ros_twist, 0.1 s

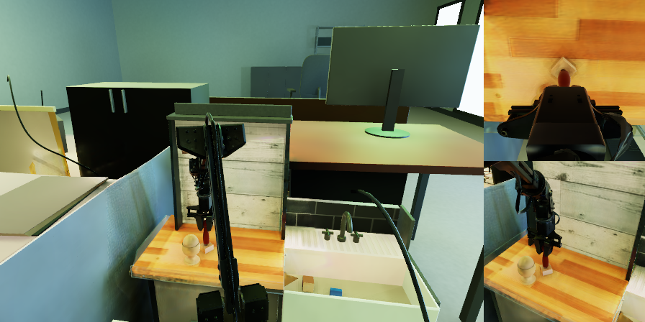R 348 161 174, -1 0 -100, 9 -100 0, 16. Camera -296 -75 605, 92 19 -34, 20 -98 0

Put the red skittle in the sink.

twist: {linear: {x: -0.047, y: -0.185, z: -0.002}, angular: {x: -0.03, y: 0.07, z: 0.06}}
gripper: {position: 0.000}
